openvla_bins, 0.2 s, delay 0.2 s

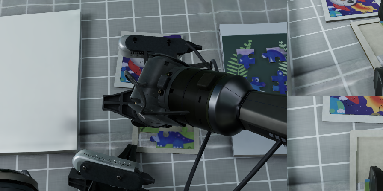R 12 23 724, -2 14 99, 100 6 2, 7. L -19 90 731, 24 -61 75, 96 24 -12, 0. Camera 711, -2 -43 -90

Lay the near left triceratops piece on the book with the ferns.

149 124 129 127 128 125 2 128 128 128 128 128 128 0
